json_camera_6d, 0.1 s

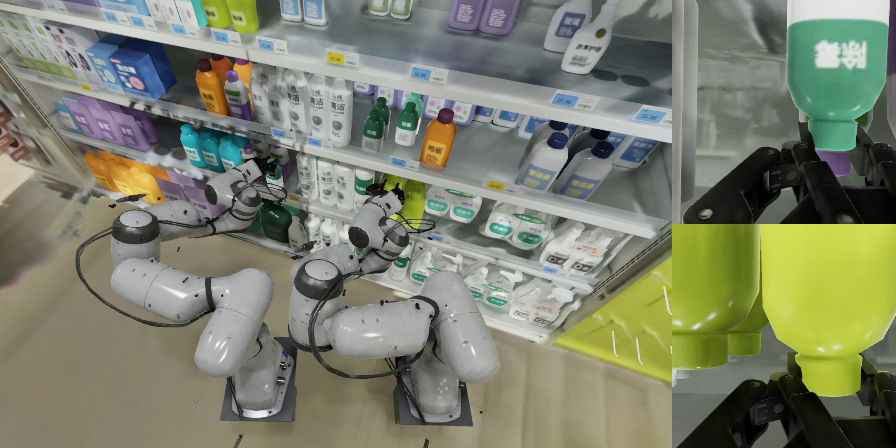R 199 -141 1295, 39 -53 75, -92 -30 26, 42. L -254 -251 1431, 45 -46 77, -88 -37 29, 32. Camera 1140, -1 -60 -80
{"right": {"position": [0.199, -0.141, 1.295], "rotation": [-0.091, 0.792, 0.604, -0.916, -0.304, 0.261], "gripper": 0.042}, "left": {"position": [-0.254, -0.251, 1.431], "rotation": [-0.153, 0.806, 0.572, -0.881, -0.374, 0.291], "gripper": 0.032}}

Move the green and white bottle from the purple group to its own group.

{"right": {"position": [0.193, -0.139, 1.310], "rotation": [-0.097, 0.780, 0.619, -0.919, -0.308, 0.245], "gripper": 0.002}, "left": {"position": [-0.256, -0.256, 1.431], "rotation": [-0.145, 0.807, 0.573, -0.881, -0.369, 0.296], "gripper": 0.000}}
